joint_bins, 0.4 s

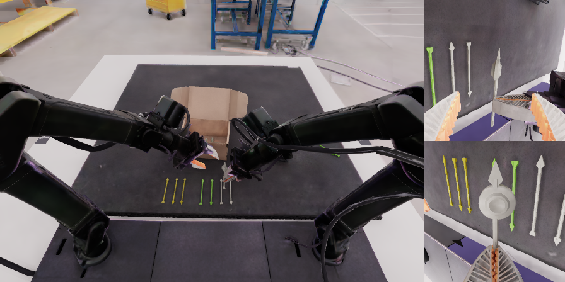R joints 41 80 34 -18 -30 46, 183 -44 93, 1 63 -78, -4 -77 -63, 2. L joints -38 79 37 -7 28 -53, 217 11 130, 14 -73 -67, 0 -68 74, 53. Camera -220 2 629, 72 0 -69, 0 -100 0

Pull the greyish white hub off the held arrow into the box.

131 130 128 134 128 134 0 128 129 128 129 128 128 152
